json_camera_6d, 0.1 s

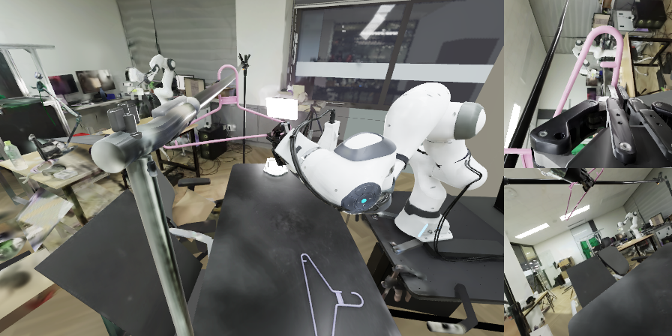R 59 -96 632, -37 -44 82, 1 88 48, 6. Camera 817, 0 -87 -48
{"arm": {"position": [0.059, -0.096, 0.632], "rotation": [0.929, -0.187, 0.319, 0.014, 0.880, 0.475], "gripper": 0.006}}

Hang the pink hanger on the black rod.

{"arm": {"position": [0.039, -0.088, 0.630], "rotation": [0.923, -0.192, 0.332, 0.006, 0.872, 0.489], "gripper": 0.000}}
